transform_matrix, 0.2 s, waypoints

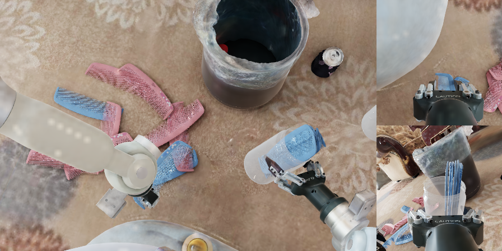R 426 -81 153, 48 79 -37, 62 -61 -50, 86. L 213 177 67, -4 1 -100, 23 97 0, 47. Camera 107 6 1215, 26 12 -96, 41 -91 0
right matrix: 0.619 0.620 0.482 0.426 -0.012 -0.607 0.795 -0.081 0.785 -0.498 -0.368 0.153; gripper: 0.086
left matrix: -0.973 0.229 -0.040 0.213 0.229 0.973 0.012 0.177 0.042 0.002 -0.999 0.067; gripper: 0.047

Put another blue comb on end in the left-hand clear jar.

right matrix: 0.619 0.619 0.483 0.426 -0.013 -0.607 0.795 -0.081 0.786 -0.498 -0.367 0.153; gripper: 0.045
left matrix: -0.992 0.014 -0.129 0.241 0.015 1.000 -0.008 0.143 0.129 -0.010 -0.992 0.121; gripper: 0.001
